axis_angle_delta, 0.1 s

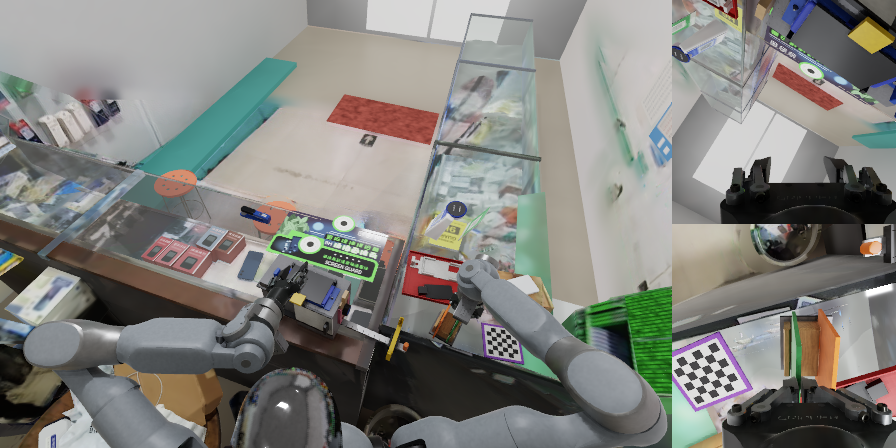R 400 -471 150, 19 -16 -97, 62 79 0, 5. L 474 16 347, 89 -32 -33, 14 87 -47, 55. Camera -105 -49 1154, 67 -5 -74, -6 -100 1

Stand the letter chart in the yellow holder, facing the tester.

right position: 0.2 -0.1 2.6; rotation: -0.50 -0.86 -0.09 0.6; gripper: 0.0
left position: 0.0 0.0 0.0; rotation: 0.37 0.92 -0.12 0.1; gripper: 5.6
